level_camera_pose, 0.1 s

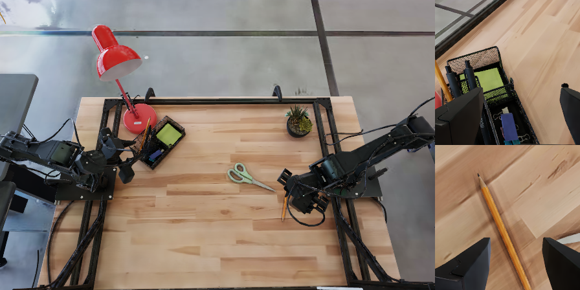R 266 929 228, -26 96 -11, -80 -15 58, 34. L -266 848 373, 70 48 52, 54 12 -83, 49. Camera 1026, 1 91 42, 100 -1 0
R567732307474596489420485558034 L434712343570548552554512417049

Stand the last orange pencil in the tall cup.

R567739304491599496407493537034 L438712333575560527527509404051
